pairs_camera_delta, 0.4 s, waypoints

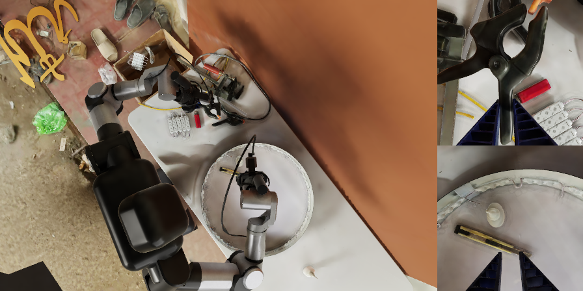R 133 112 1305, -4 -33 94, 100 -9 1, 21. L -87 -183 1375, 42 20 89, -26 96 -10, 16. Camera 1474, 0 -10 -99

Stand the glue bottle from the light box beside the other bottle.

R: position x=-34 y=-36 z=+2 rotation rx=+0.0 ry=-0.3 rz=-4.6 grip=+43 | L: position x=-2 y=+1 z=+1 rotation rx=+0.0 ry=-0.4 rz=+0.1 grip=-16
